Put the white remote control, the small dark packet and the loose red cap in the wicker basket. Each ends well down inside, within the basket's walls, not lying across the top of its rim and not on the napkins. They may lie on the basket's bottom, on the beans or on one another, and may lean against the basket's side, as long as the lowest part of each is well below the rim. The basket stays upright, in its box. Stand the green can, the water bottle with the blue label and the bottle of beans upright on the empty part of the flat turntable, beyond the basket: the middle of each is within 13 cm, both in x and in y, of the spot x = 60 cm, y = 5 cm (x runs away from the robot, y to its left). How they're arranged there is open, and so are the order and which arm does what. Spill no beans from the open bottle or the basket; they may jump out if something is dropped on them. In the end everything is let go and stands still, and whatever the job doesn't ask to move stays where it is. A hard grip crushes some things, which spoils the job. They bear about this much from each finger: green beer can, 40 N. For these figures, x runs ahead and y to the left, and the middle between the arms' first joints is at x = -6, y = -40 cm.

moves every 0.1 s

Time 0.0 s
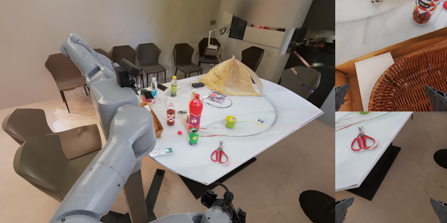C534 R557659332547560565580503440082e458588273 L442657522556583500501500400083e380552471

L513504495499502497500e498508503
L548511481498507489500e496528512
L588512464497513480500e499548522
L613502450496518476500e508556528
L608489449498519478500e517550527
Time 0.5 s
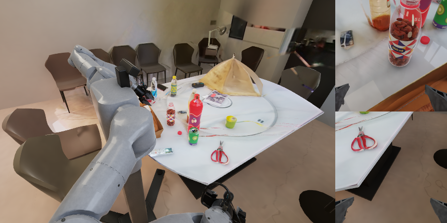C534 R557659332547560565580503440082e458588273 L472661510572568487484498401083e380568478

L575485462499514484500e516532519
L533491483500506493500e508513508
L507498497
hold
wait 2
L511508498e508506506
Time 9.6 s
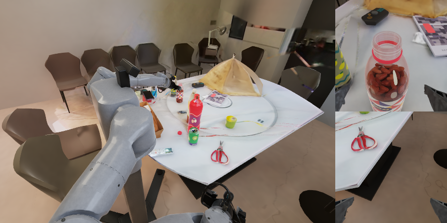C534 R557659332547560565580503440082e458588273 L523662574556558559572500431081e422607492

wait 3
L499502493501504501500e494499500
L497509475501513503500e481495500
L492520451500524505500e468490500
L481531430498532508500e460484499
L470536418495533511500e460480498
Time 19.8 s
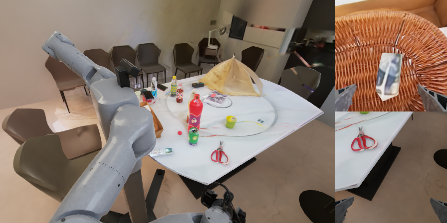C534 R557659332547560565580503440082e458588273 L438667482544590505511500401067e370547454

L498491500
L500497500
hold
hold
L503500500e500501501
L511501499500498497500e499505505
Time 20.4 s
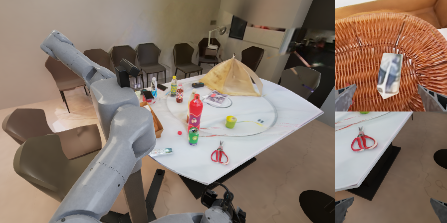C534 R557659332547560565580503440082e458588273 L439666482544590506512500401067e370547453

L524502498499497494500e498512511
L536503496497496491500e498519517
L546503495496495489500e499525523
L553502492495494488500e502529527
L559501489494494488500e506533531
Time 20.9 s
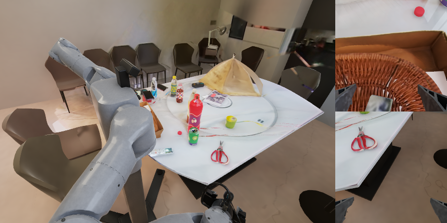C534 R557659332547560565580503440082e458588273 L459667480557582506523491403067e371557463

L562501484493493489500e511537534
L564500479491493490500e517539536
L563499472490494491500e523540537
L560499466489496494500e531540537
L556499458488497498500e539538536
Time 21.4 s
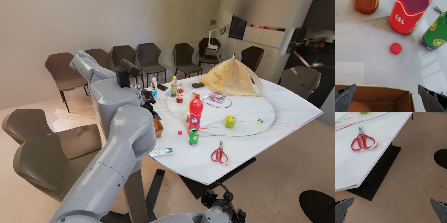C534 R557659332547560565580503440082e458588273 L486668470566575503533473410067e380575480

L549499454490499501500e546535533
L542500447491502503500e552530530
L531501443492503507500e557526525
L522500443494505510500e562519521
L513499444497508511500e564512516
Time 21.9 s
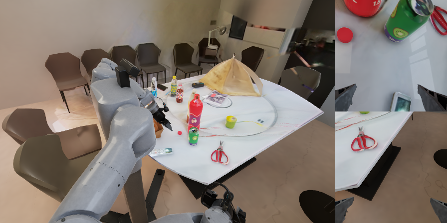C534 R557659332547560565580503440082e458588273 L503670445556582491538464415067e407589494

L502500449500510512500e563507510
L493500454503511514500e562502505
L487500462506511514500e560498500
L483499469508512513500e556495496
L480498477509511512500e549492493
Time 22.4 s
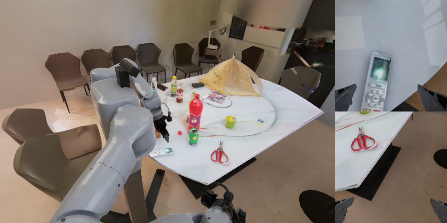C534 R557659332547560565580503440082e458588273 L496672424528596491530483406067e438590495

L480497485509510510500e542490492
L482497491509509509500e535490491
L485498496508508507500e528491491
L490498498506506505500e520493493
L494498500504503503500e512496496
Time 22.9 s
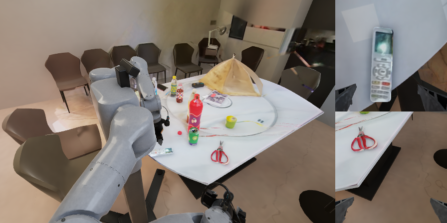C534 R557659332547560565580503440082e458588273 L487671420514599502519499402067e453586491

L499499499e505498498
L500499500
hold
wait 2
L505515501e503504498
L511552505499498500500e510517494
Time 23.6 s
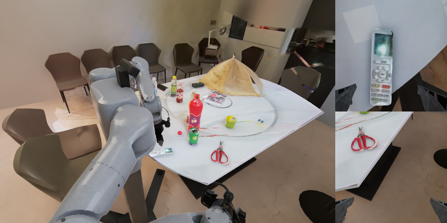C534 R557659332547560565580503440082e458588273 L490676420515599502519499402067e455587490

L508582510500499501500e515526489
L497573513502501502500e512524490
L493535508e505512495
L496509502
hold
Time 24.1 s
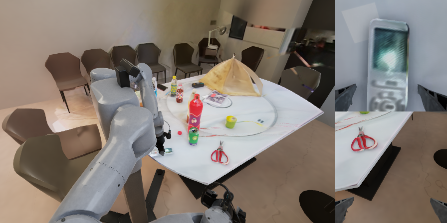C534 R557659332547560565580503440082e458588273 L490697424514599503518500402067e459594487

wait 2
L501501499500500500492
L500501499500500500492
L500500500500500500484
L500500500500500500484
L500500500500500500484
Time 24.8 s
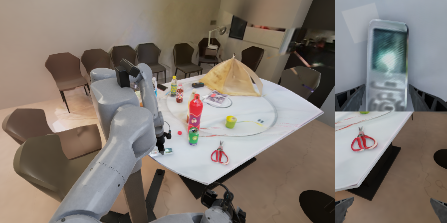C534 R557659332547560565580503440082e458588273 L490697424514599503518500402047e459594487

L500500500500500500484
L500500500500500500484
L500500500500500500484
L500500500500500500492
L500500500500500500492
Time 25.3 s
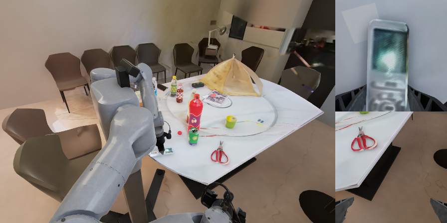C534 R557659332547560565580503440082e458588273 L490697424514599503518500402040e459594487

L500494500500500500492
L500488500
L501484500
L502483500
L502484500
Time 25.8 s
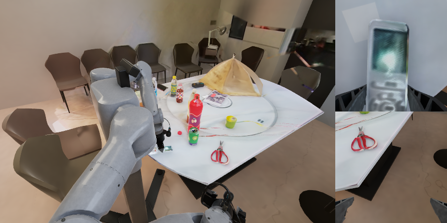C534 R557659332547560565580503440082e458588273 L490692424513599503519500402040e458592488

L502484501
L502484501
L502484501
L502490500
L502496500
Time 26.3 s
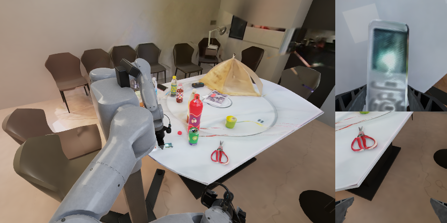C534 R557659332547560565580503440082e458588273 L490686424514599503519500402040e457588489

L501498501
hold
hold
hold
hold
L501499503500498500490e497499501
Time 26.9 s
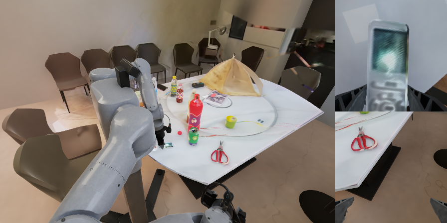C534 R557659332547560565580503440082e458588273 L490686424514599503519500402040e456588490

L502496510500493500490e490498505
L505491521500487499490e479497509
L507486532500480498490e468495513
L505482542501475497490e459494514
L502479549501471497490e451493513
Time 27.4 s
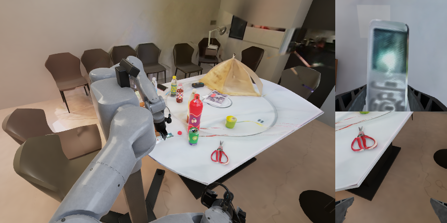C534 R557659332547560565580503440082e458588273 L492679439514599508549500413040e442586494

L497476553500467497490e444493510
L491473557500464497490e439493505
L483472558500463497490e435493500
L477471555500463497490e434494494
L471472550499464497490e435496488
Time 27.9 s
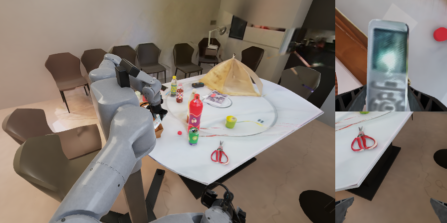C534 R557659332547560565580503440082e458588273 L483666466510598515592497460040e412583495

L468473544499465497490e438497482
L465475538498467497490e444497478
L465479529498471497490e450498476
L466482523498474498490e458499476
L473484516498479498490e468500479
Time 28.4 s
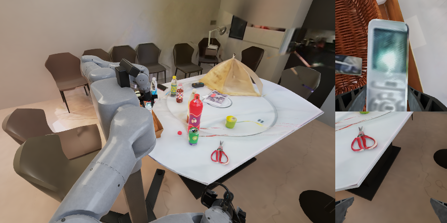C534 R557659332547560565580503440082e458588273 L466654482505599515599493512040e387582485

L480489511499484499490e477501483
L488494506500491499490e487500490
L496497502500497499490e494500495
hold
hold
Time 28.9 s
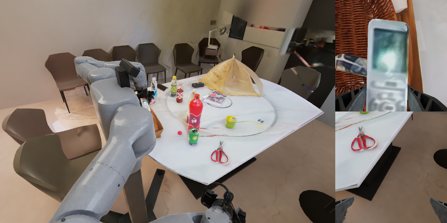C534 R557659332547560565580503440082e458588273 L462652484505599515597492523040e381582481

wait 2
L497509504499498500490e499500499
L490531515497493501490e497501498
L474557525497488504490e495501496
L456572528498487506490e494500495
L446569522498488508490e493500494
